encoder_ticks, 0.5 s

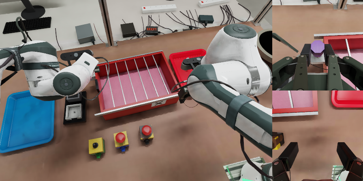R joints -42 -41 69 -144 43 118 -1, 366 -307 193, 0 0 -100, -1 -100 0, 82. L joints -52 28 22 -109 63 165 -94, 650 136 179, 71 -1 -71, -1 -100 0, 26. Camera 143 -7 790, 47 -10 -88, -22 -98 -1
1575,1577,2838,414,2541,3389,2038,82,1461,2369,2300,811,2767,3927,984,26

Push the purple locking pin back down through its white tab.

1575,1577,2838,414,2541,3389,2038,83,1458,2384,2306,815,2780,3934,963,0
